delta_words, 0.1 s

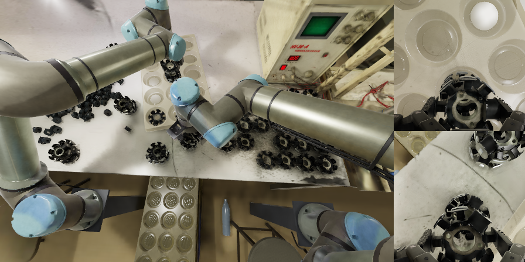R -31 644 238, 0 100 0, -71 0 71, 86. L -146 651 616, -1 100 0, -95 -1 30, 84. Camera 745, -1 93 37, 100 1 0

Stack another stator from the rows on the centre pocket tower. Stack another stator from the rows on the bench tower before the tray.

R left 14 down 15 tipaway 0 close 40 L left 1 down 5 away 1 tipaway 0 close 40
